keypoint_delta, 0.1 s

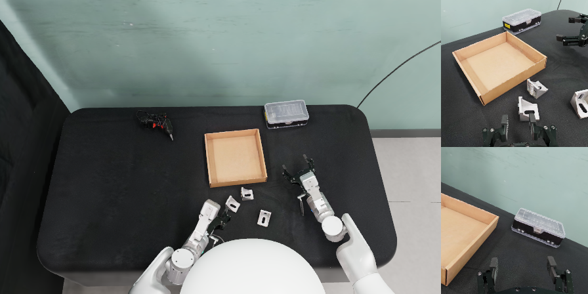R 250 1105 542, -33 13 93, 88 -31 36, 70. L -9 1108 382, 41 45 79, 88 2 -47, 31. Camera 1186, 0 88 48, 100 1 0

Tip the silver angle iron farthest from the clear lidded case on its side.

L504500501506502494498504499
